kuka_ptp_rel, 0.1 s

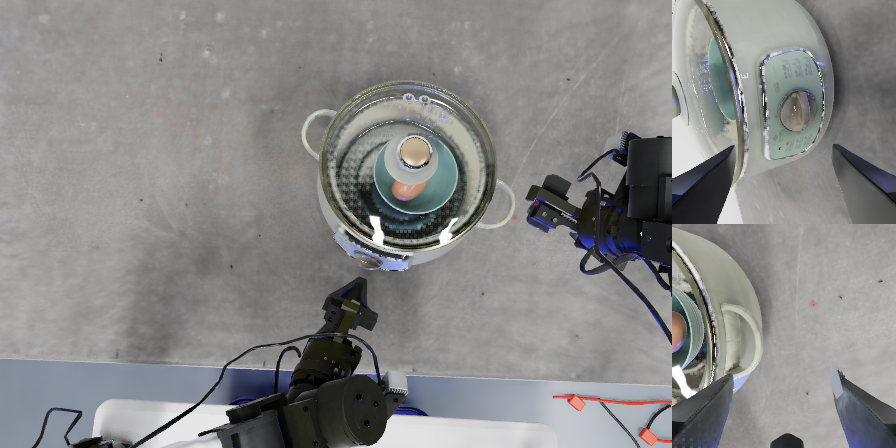R joints 2 89 85 -68 -10 26, 340 -266 184, 25 16 -95, -36 -90 -25, 60. L joints -72 88 56 -14 -40 58, 236 -24 148, 76 -28 -59, -54 23 -81, 60. Camera 197 -1 826, 19 0 -98, 5 -100 1

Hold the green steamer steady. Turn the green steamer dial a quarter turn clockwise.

END
